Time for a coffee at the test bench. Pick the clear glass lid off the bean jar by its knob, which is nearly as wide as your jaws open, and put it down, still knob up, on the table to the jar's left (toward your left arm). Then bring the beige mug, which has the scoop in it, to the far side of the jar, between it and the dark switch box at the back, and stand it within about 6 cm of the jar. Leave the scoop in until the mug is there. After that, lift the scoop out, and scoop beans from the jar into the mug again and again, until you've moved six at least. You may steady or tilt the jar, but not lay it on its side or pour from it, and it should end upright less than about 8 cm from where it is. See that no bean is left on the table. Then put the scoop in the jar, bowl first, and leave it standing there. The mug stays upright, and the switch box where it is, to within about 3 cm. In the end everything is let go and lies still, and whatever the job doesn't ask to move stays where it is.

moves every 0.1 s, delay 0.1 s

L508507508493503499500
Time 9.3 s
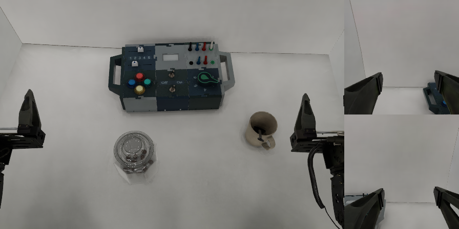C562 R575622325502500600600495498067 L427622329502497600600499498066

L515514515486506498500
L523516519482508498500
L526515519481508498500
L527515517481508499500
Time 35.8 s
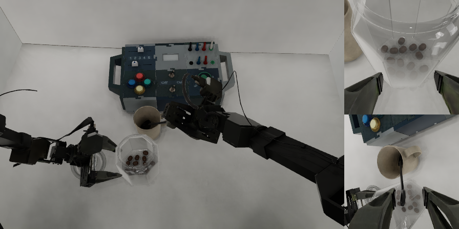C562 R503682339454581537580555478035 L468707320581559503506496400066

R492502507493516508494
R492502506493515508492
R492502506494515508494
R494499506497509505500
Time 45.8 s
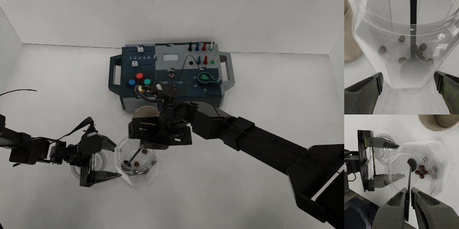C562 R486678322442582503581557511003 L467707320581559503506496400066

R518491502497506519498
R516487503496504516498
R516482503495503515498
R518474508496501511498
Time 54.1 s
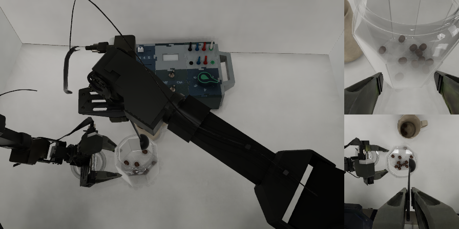C562 R482638321499599516600501506002 L468707320581559503506496400066

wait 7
R500510508496494501498
R500521517492488502498
R502533518494483503498
R506541516496482502498
R505544507499484501498
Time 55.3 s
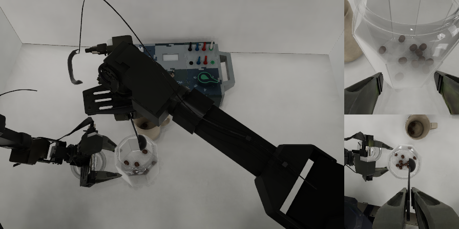C562 R482646325492599510597505526002 L468707320581559503506496400066

R505543501500487500498
R507544500501489500498
R506531501501493501498
R506532501500494500498
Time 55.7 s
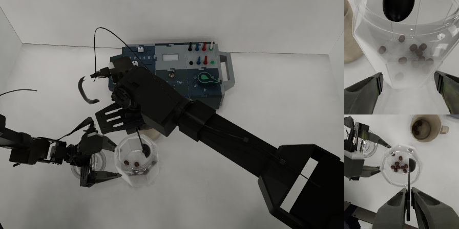C562 R483660324491599509591504540003 L468707320581559503506496400066

R506537502500494500498
R507545502500494499498
R506538502499495499498
R500536496497495499498
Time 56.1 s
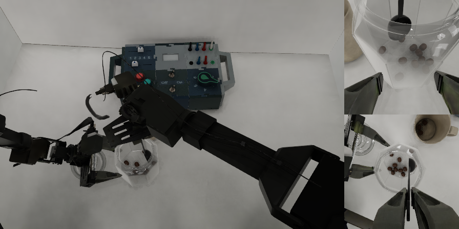C562 R484671323490599510588504548003 L468707320581559503506496400066

R495537490495495499498
R495528487494496500498
R494515485495496501498
R495513482493497501498
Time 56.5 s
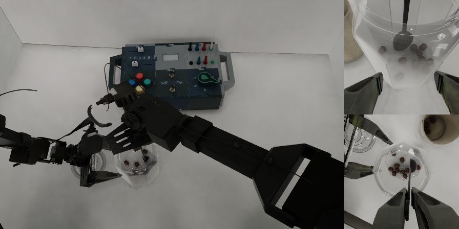C562 R483675322487599508585507552003 L468707320581559503506496400066

R493513479490498502498
R489512488488501503498
R486508500488504504498
R486508507489512504498
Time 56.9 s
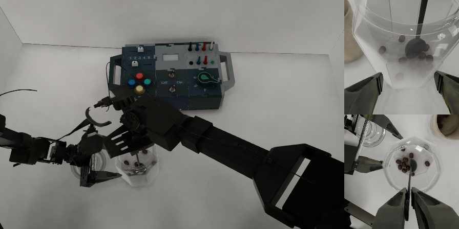C562 R479676318482598499585516551003 L468707320581559503506496400066

R488507510491518504498
R493512506492521502498
R497515502492521501498
R497508501493521503498
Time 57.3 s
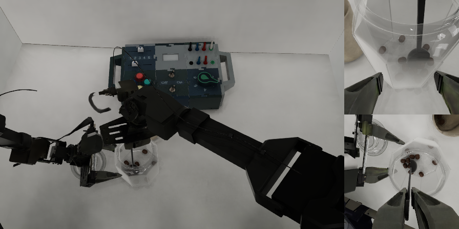C562 R478676321478597496593522528003 L468707320581559503506496400066

R498501502495521505498
R499500501496521506498
R503500502496521505498
R502502502498521505498
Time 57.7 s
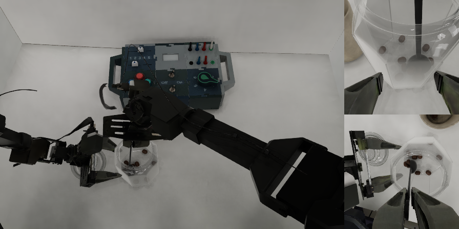C562 R478677321472596499596528501003 L468707320581559503506496400066

R501504501499521504498
R501504510501520504498
R504504517502519503498
R501505512505514503498
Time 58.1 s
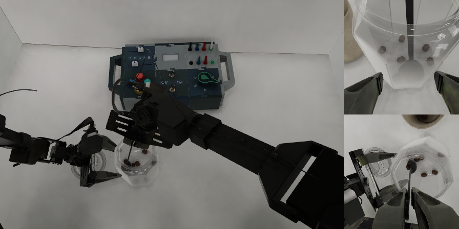C562 R478677324468595507592533477003 L468707320581559503506496400066

R498506506508509502498
R496506495512498501498
R493506486514488500498
R499504489509484503498
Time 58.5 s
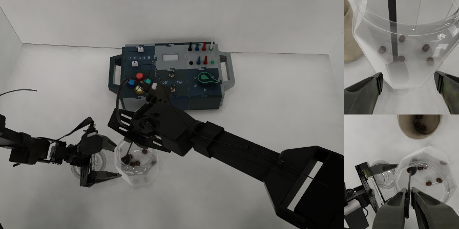C562 R478677324467592521590537479003 L467707321581559503507496400066

R505502493503483505498
R514499499498488511498 L501500498
R520497501495491516498 L501500498
R523494505493495520498
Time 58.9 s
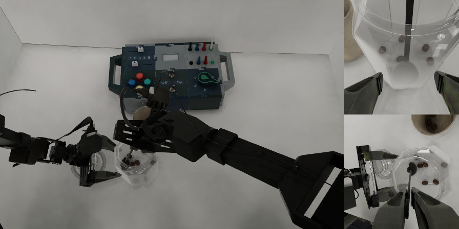C562 R481677322454588514589546501003 L467707321581559503507496400066

R523494508492498521498
R521492507493501520498 L501500498
R517492505495502519498
R516486502497502517498
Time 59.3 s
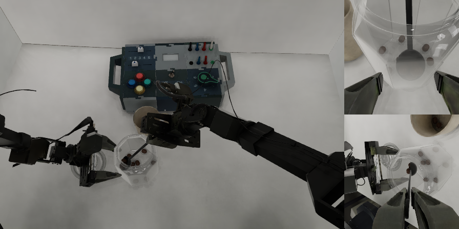C562 R489675324434575508575566502003 L467707321581559503507496400066

R516482501497503515498 L501501498
R521476499499503512498
R526473498500502509498
R527467503501500507498
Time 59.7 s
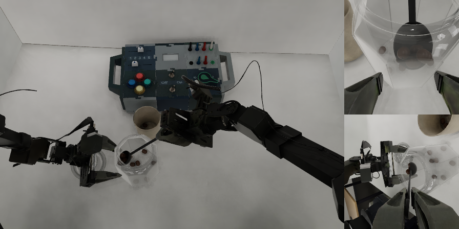C562 R495666323424564509565576501003 L468707320581559503506496400066

R528463509501499506498
R525465505499498505498
R523467501498497504498
R514480500498498503498
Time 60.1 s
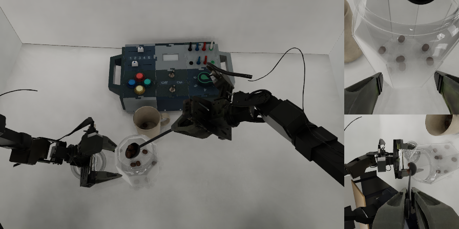C562 R504654322420560507560580503003 L468707320581559503506496400066

R506492503
R499500505
R498502506
R500500500500500500498
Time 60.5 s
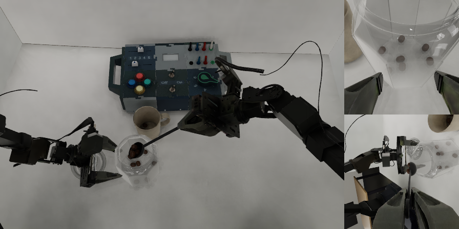C562 R506651322420559506560580503003 L468707320581559503506496400066

hold
hold
R499503501
R498503501
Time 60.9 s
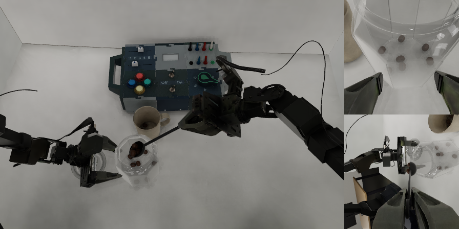C562 R506650322420559507560580504003 L468707320581559503506496400066

R498503501
R499504501
R499503501
R499502501
hold
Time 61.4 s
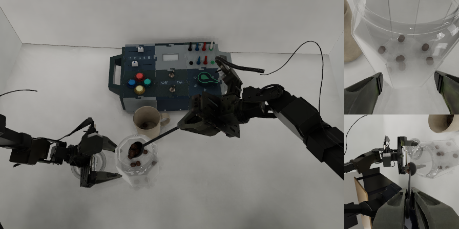C562 R506651322420559506560580503003 L468707320581559503506496400066

hold
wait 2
R508507503501501507498
R516515506502504514498
R517514517500505512498
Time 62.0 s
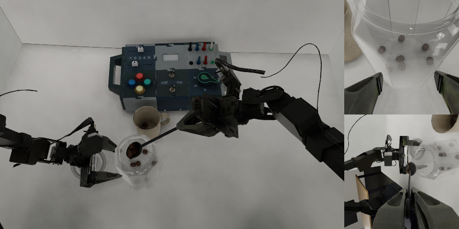C562 R507653322415553507553584507003 L468707320581559503506496400066

R513509527498505506498
R506504532498503502498
R504500538
R504499542501501499498
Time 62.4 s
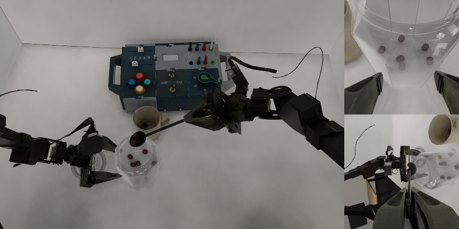C562 R509656332413548509549587503003 L468707320581559503506496400066

R505502544500502498498
R505501536
R503507533501502494498
R500511535501502490498
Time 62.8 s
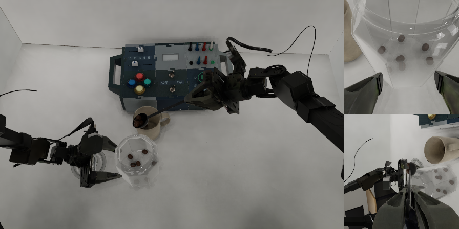C562 R510658345415551510552585502003 L468707320581559503506496400066

R492513526502501484498
R484512513503500480498
R477507503504499478498
R475503500504498478498
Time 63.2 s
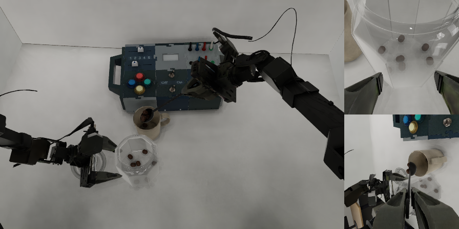C562 R507664351429569511570572501002 L468707320581559503506496400066

R475500500505499478498
R475497501505499478498
R474496501505499478498
R473494501505498478498
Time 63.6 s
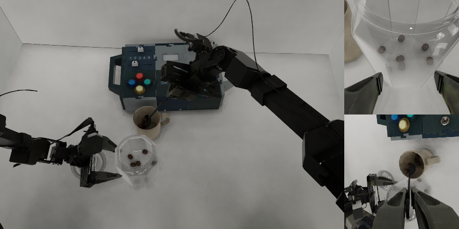C562 R498666351450586511587550502002 L468707320581559503506496400066

R473494501505498478498
R472494501505499478498
R472495501505500478498
R472495501505499478498
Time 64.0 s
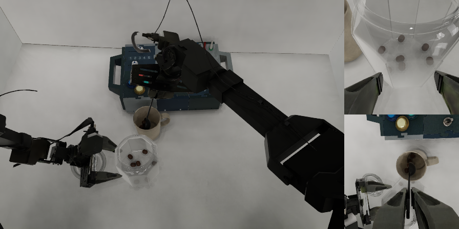C562 R488667350476596511597524504002 L468707320581559503506496400066

R473494502505499478498
R473493502505500478498
R476486501507501481498
R479480498509501483498
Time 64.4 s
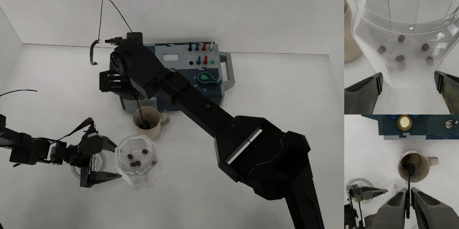C562 R479668350503599513600496507002 L468707320581559503506496400066

R492467500507502493498
R503459501504502501498
R512444504503503508498
R517428503503503512498
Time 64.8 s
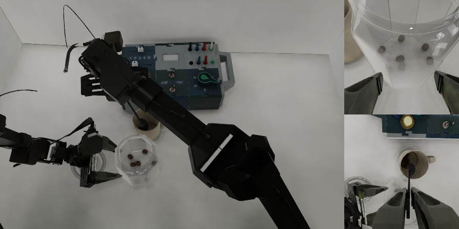C562 R476662348510599514599489508002 L468707320581559503506496400066

R517421490504503512498
R515426475504503510498
R512448464503502506498
R508468459502501503498
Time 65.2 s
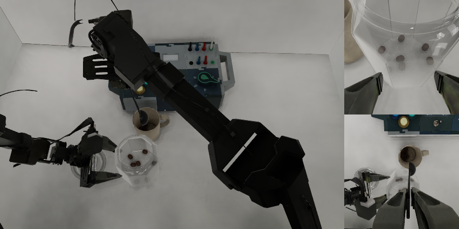C562 R480643342501599515600499506002 L468707320581559503506496400066

R505479461501501502498
R505484475
R506485481502502502498
R507486483503502502498
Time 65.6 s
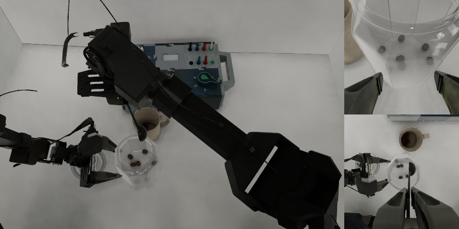C562 R480642331501599513600498506002 L468707320581559503506496400066

R506485483503502502498
R505485485503501502498
R505486488504501502498
R506486491504502502498
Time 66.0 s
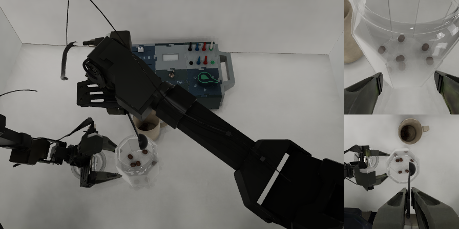C562 R480641325501599513600498507002 L468707320581559503506496400066

R506487492503502502498
R506486492503502502498
R505488493503502502498
R505488494503502502498
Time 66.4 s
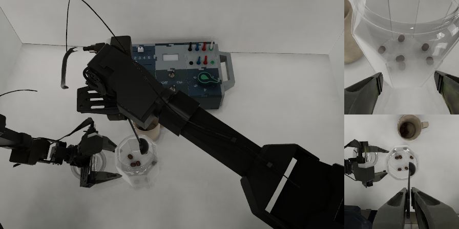C562 R481641322501599513600498507002 L468707320581559503506496400066

R504487497503502503498
R504487500503502502498
R505488501503502502498
R504488501503502502498
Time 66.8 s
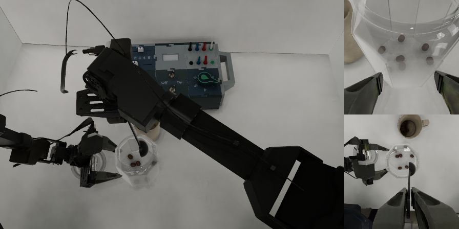C562 R481641321501599513600498507002 L468707320581559503506496400066

R504488501503502502498
R503490500502501502498
R502495500
R501498500
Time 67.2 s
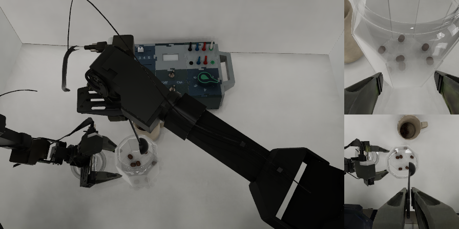C562 R481638321499599515600500505002 L468707320581559503506496400066

hold
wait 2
R501506502500497507498
R501511503499494514498
R502518504498491518498
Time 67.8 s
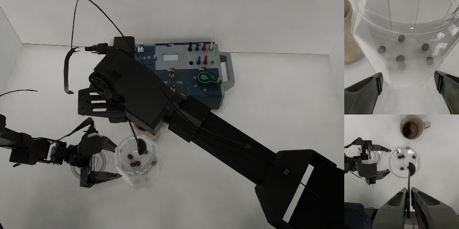C562 R481640320491598515599508510002 L468707320581559503506496400066

R505523506497491518498
R509529508496492518498
R511533508495491519498
R514536510495492518498
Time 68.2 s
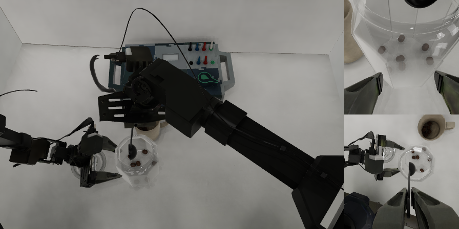C562 R483649321467594509593530523002 L468707320581559503506496400066

R514538511494494516498
R511533509494496512498
R509534508494497511498
R508539507494497510498
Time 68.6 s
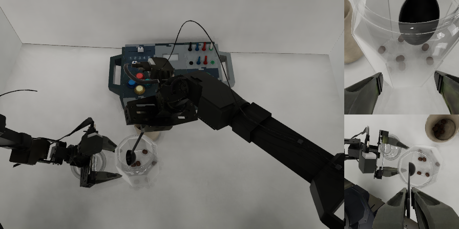C562 R487659324451587501583547529002 L468707320581559503506496400066

R508546508492497509498
R507539508493498506498
R506539507494499506498
R505544505494499507498
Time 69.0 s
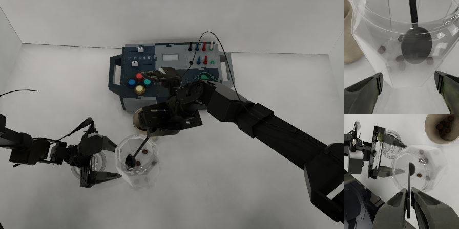C562 R489671325443582495577556531002 L468707320581559503506496400066

R504537504494499505498
R502527502496500503498
R498518497498500503498
R498514496
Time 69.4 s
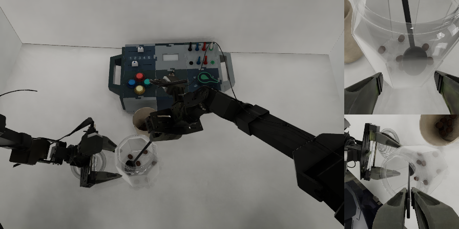C562 R489679326438578492573561532002 L468707320581559503506496400066

R499511497
R500510498498500500516
R500509498498499500516
R500509498498499500512
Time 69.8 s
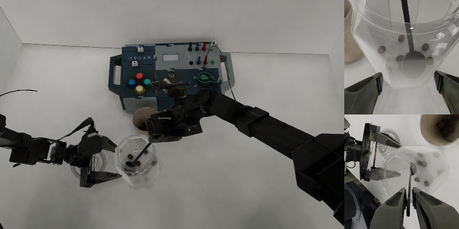C562 R489680326437577492572562531016 L468707320581559503506496400066

R500506499
R501504499
R501502500
hold
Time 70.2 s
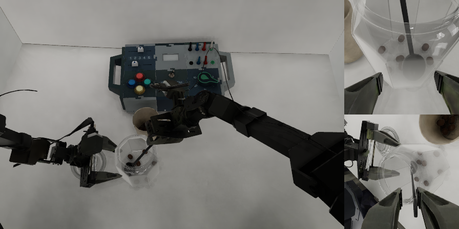C562 R489681325437577491572562531017 L468707320581559503506496400066

R504495502499500500514 L494497499
R509490504500500500514 L487495499
R518473511500501500520 L476482499
R524456515501501500513 L469470500
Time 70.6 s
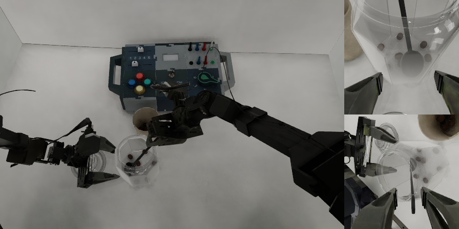C562 R492680324438578488572562530037 L464705319581559502505495400066

R521442516503501501513 L465464499
R515435513503501501507 L466464497
R507453509503501501500 L478476497
R502473506503500501500 L490488500
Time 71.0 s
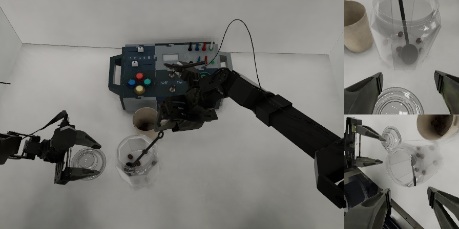C562 R498664328438578488573562529049 L453694319581558503507495400066

R501487504503500501500 L497496502
R500489505503501502500 L499497503
R500490505503501502500 L499498504
R500490505503501501500 L500497504
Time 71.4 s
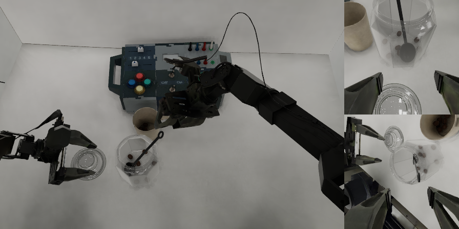C562 R498663328438578488573562530049 L453693319581558502506495400066

R500492504 L500498503
R500495503
R500498502
hold
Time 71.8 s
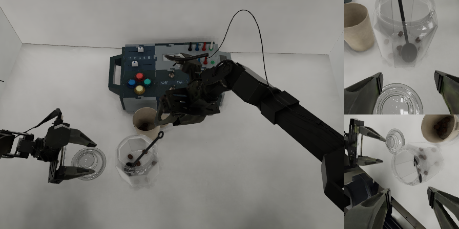C562 R498661329438578490572562531049 L452693319581558503506496400066

hold
hold
hold
hold
